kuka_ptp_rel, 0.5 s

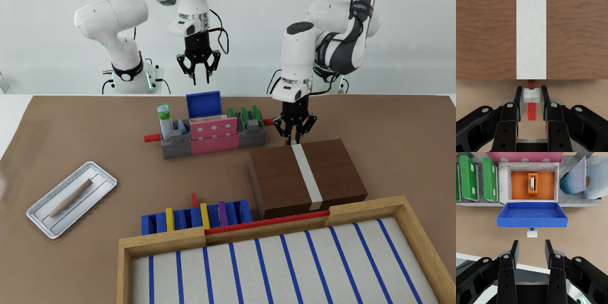R joints 30 -38 27 -157 7 133 40, 240 -94 169, 25 4 -97, 18 -98 0, 40. L joints -21 -12 -12 -152 26 155 -61, 431 197 84, 34 6 -94, 16 -99 0, 25. Camera 1060 -13 860, -60 1 -80, 1 100 0

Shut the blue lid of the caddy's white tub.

R: PTP_REL {A1 -1.60, A2 4.45, A3 1.46, A4 -1.62, A5 -1.03, A6 6.09, A7 0.96}
R: GRIP(39.7)
L: PTP_REL {A1 -0.21, A2 -0.03, A3 0.28, A4 -0.03, A5 0.01, A6 0.05, A7 0.23}
L: GRIP(37.5)
